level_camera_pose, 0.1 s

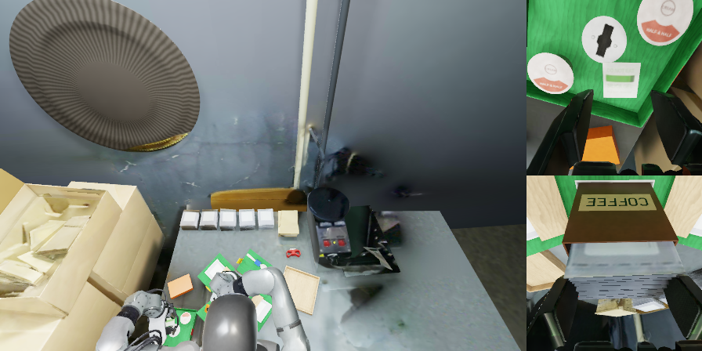R -84 947 312, 23 91 34, -78 -3 62, 66. L -346 1023 202, -1 100 -4, -97 -2 -24, 48. Camera 1071, 1 75 66, 100 -1 0
R479737328523591534422497562066 L413756301499600496403498476048

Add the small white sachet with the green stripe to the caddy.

R477735329521591536421494561026
